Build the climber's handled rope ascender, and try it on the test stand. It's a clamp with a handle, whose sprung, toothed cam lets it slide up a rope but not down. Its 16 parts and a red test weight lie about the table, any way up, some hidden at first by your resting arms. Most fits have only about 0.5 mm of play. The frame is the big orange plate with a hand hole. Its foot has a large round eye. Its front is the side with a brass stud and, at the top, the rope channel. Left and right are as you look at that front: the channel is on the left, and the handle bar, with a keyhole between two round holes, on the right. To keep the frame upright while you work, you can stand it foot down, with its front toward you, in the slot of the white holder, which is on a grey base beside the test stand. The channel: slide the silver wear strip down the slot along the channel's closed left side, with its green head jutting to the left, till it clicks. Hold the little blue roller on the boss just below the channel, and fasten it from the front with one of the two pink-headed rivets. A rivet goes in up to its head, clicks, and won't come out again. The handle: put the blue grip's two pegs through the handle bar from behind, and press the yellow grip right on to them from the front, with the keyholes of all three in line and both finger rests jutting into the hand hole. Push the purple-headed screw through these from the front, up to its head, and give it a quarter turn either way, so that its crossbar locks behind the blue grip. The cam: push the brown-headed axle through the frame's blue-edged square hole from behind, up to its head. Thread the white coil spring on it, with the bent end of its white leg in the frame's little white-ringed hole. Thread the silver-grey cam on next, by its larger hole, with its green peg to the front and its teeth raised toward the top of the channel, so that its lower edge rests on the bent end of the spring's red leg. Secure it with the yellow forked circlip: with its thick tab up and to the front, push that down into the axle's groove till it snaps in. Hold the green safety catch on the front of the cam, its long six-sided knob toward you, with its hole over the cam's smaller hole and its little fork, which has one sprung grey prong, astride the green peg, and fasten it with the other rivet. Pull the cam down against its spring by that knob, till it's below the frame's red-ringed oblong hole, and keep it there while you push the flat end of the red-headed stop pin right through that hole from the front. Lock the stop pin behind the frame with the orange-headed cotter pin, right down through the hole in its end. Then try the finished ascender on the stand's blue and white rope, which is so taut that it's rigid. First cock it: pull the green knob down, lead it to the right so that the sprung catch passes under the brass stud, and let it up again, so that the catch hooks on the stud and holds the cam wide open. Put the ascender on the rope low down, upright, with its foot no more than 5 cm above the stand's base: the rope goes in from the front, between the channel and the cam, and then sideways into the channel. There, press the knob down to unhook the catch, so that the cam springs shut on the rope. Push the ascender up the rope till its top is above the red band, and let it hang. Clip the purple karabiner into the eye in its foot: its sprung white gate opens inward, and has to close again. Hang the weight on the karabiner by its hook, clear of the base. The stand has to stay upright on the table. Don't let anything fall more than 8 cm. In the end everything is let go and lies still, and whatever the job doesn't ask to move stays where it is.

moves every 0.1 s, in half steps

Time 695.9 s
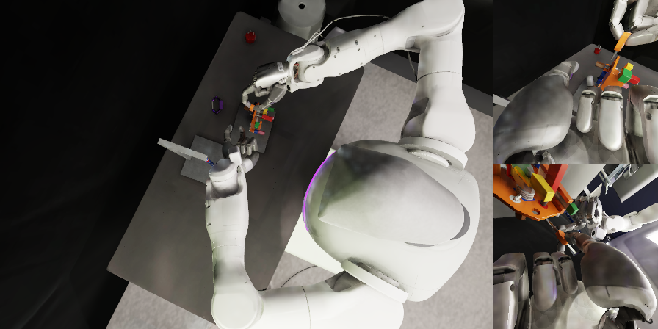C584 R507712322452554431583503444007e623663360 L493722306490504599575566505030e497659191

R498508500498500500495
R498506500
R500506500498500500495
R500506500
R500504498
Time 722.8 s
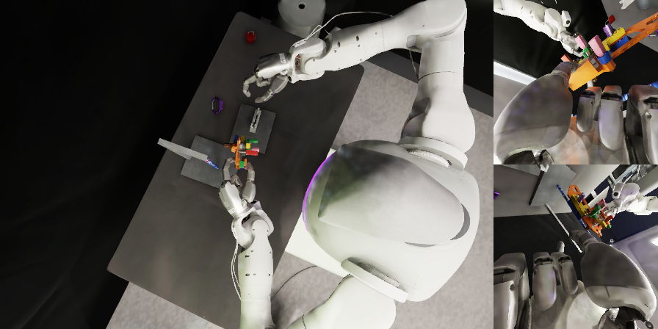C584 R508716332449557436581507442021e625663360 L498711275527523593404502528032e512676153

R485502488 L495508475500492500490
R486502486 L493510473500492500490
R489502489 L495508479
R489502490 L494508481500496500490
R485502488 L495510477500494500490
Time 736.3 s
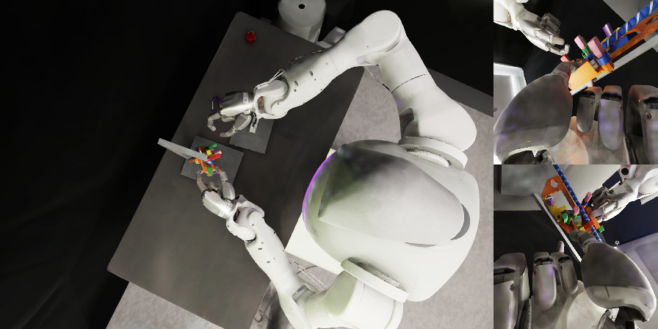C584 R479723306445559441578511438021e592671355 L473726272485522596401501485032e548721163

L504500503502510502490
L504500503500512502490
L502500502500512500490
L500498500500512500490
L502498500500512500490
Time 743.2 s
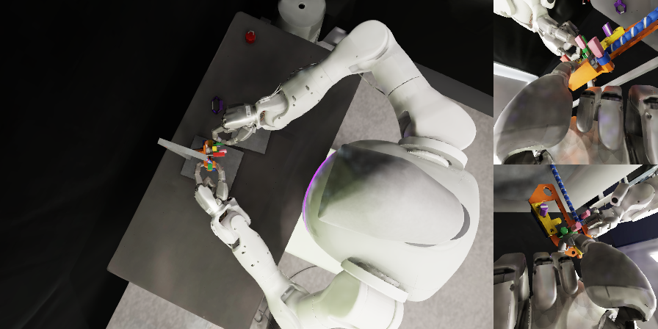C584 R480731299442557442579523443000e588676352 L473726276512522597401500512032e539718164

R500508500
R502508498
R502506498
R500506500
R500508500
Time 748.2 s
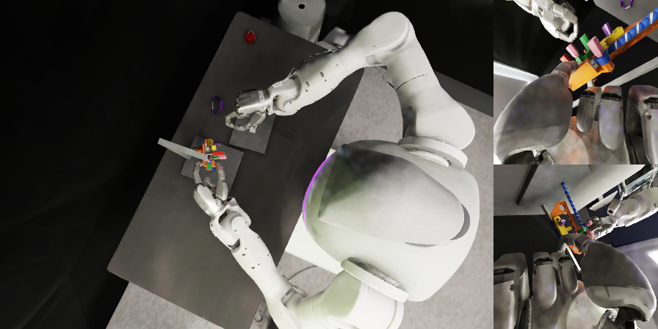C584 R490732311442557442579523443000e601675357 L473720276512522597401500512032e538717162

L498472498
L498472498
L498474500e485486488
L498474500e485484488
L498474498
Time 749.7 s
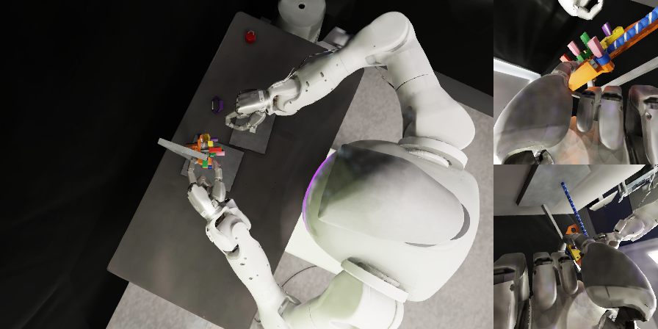C584 R490732311442557442579523443000e601675357 L473700276512521597401500513032e532710158

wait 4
L498502500
L498502502
L498502502
L500504502
hold
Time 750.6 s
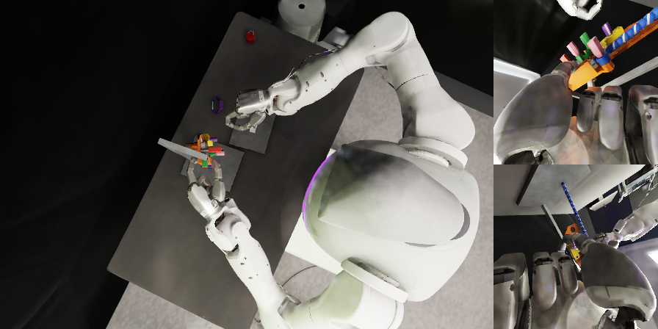C584 R490732311442557442579523443000e601675357 L473700276512522597401500512032e532710159

hold
hold
L500500498
L503500496
L502500500
L500500502
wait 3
L500500502500500500521
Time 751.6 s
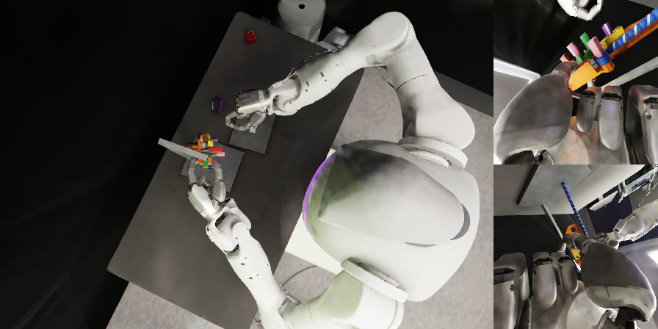C584 R490732311442557442579523443000e601675357 L473700276512522597401500512032e532710158

L500500502500500500521
L500500502500500500518
hold
hold
hold
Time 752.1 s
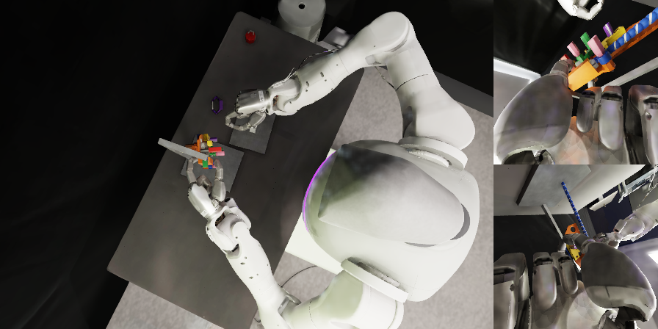C584 R490732311442557442579523443000e601675357 L473700276512521597401500512048e532711159

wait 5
R498502500e498502500
R494504497506494501500e494504497
R491508493516486502500e488506496
R487514492524480503500e485508494
R483520494530478502500e481510491
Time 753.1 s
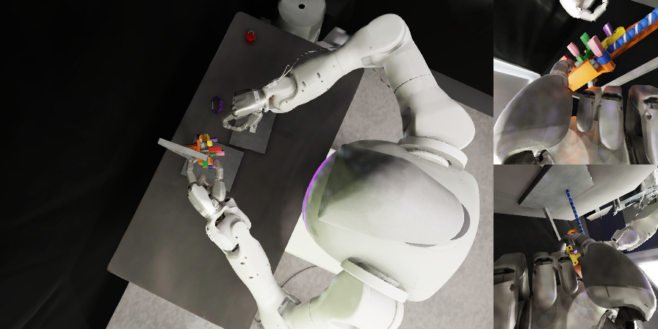C584 R488734311447564444584531456000e598676356 L473700276512521597401500512048e532711159

R482528498536476501500e477512491
R481534504540476499500e475514489
R478540515545478498500e474514486
R477546525547480494500e472516484
R477548537547482492500e472516484
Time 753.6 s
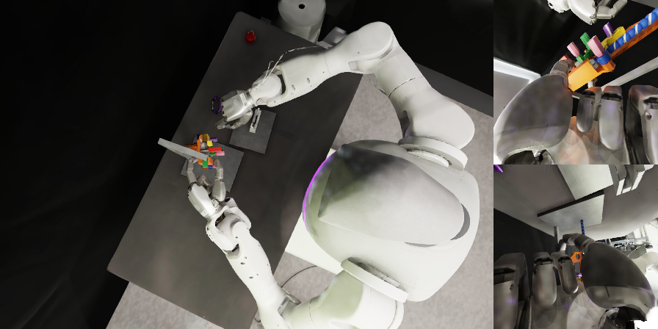C584 R482745316460585466591539490000e591680353 L473700276512521597401500512048e532711159

R480548548548486490500e472516482
R481546556548490488500e474516482
R484544562544494486500e474516482
R487538565540498485500e476514483
R492532563538500487500e480514483
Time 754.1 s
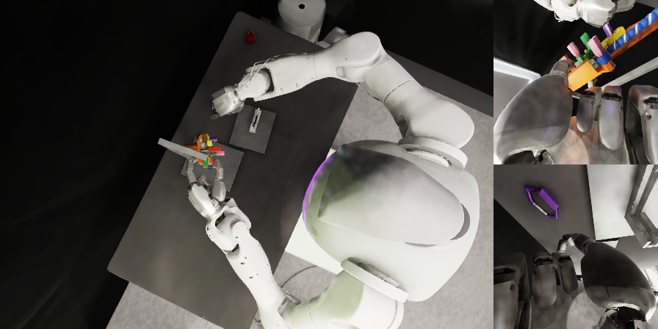C584 R478756333472596504596527511000e585684348 L473700276512521597401500512048e532711159

R494526558532502488500e484512486
R498520546526504489500e485510488
R498512534517502492500e489506490
R499506520509500495500e495504495
R501504506e498502498
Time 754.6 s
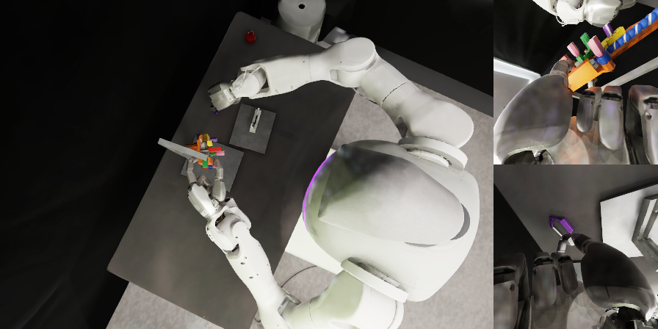C584 R477759343480596521598518513000e582686346 L473700276512521597401500512048e532711159

hold
hold
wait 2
R500504500500502502540
R500508500500502502540
R500508500500502502540
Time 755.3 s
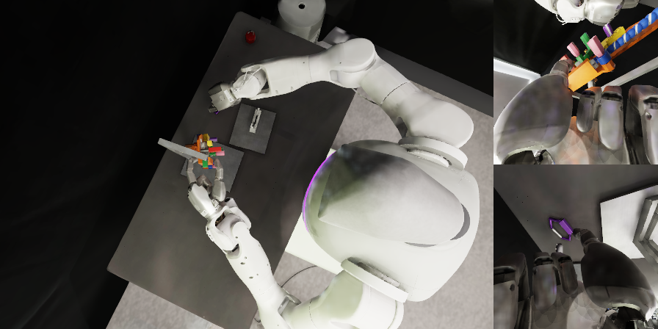C584 R477761343479595522598519512041e582686345 L473700276512521597401500512048e532711159

R500506500500502502525e492480503
R500506500500500502512e487474504
R497502504
R500506502
R500506500500502502500
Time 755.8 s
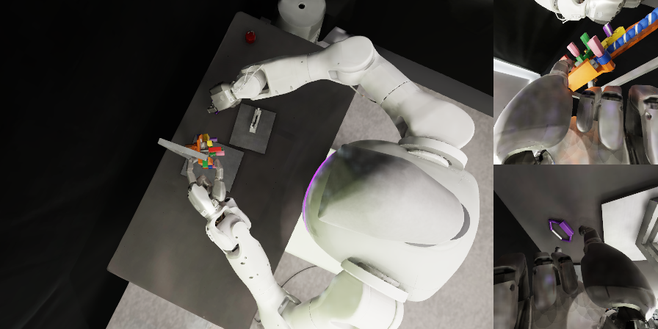C584 R477762344478595522597520511058e580684346 L473700276512521597401500512048e532711159

R502506500
R500506500e492486501
R500506502e490484499
R500506502
R500506500500502502500
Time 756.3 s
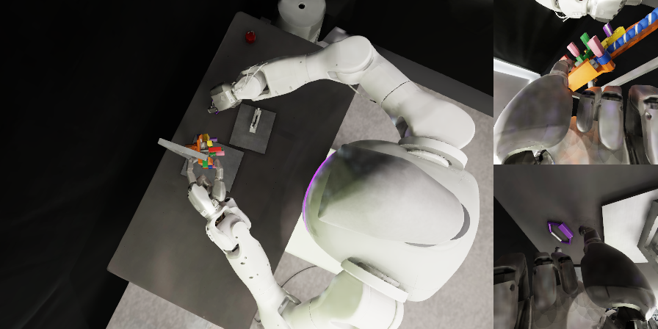C584 R477764344477595522597521510058e579683345 L473700276512521597401500512048e532711159

R500506500
hold
hold
hold
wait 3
R500502502502502498465
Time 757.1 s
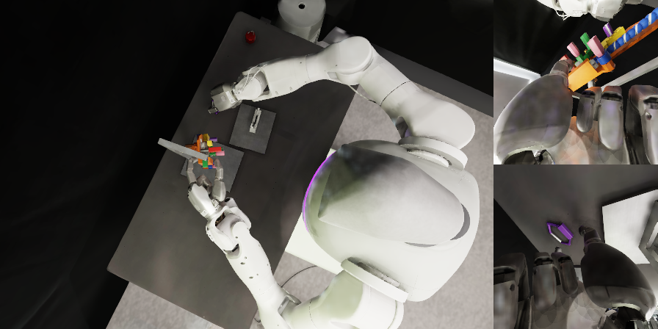C584 R477765344477595522597521509048e579683345 L473700276512521597401500512048e532711159

R499504506505502495465
R499504508507502495487
R499502506504502497500
R499502506504504497500
R499504506507504495500e485486494
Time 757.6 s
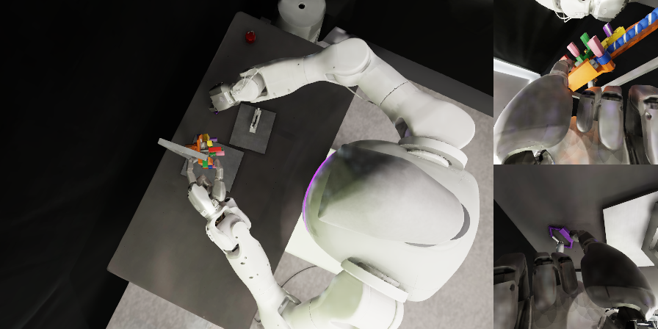C584 R477766346482595527598517507023e577683344 L473700276512521597401500512048e532711159

R499504506507502495500e485486494
R497500506504502497500
R499502506
R499502506504502497500
R499504506507502495500
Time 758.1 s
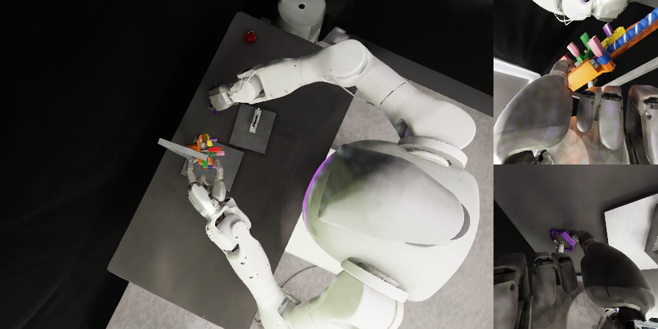C584 R477766347486594531599513506023e575681343 L473700276512521597401500512048e532711159

R499504506506502497500
R499504506504504497500
R499502504
hold
Re494492499
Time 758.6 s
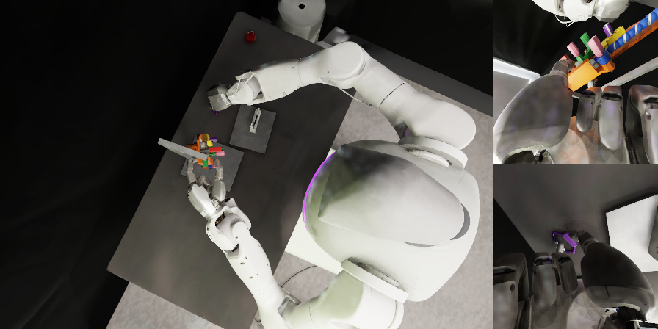C584 R477767348488593534599511505023e573681342 L473700276512521597401500512048e532711159

Re494492499
hold
hold
hold
R500502502
R500504500
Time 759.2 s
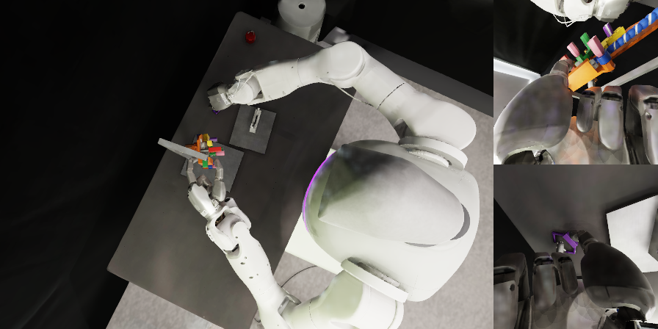C584 R477767348488593534599511505023e573680341 L473700276512521597401500512048e532711159

R500508500
R500508500
R502508500
R502506500
R500506500
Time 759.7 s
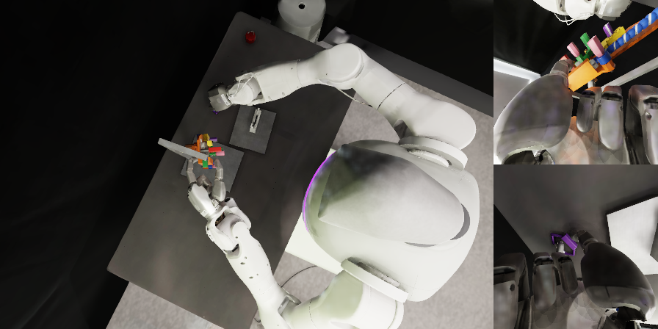C584 R477769348488593534599511504023e572681341 L473700276512521597401500512048e532711159

R500508500
R502506498
R500504500
R500504502
R500504498
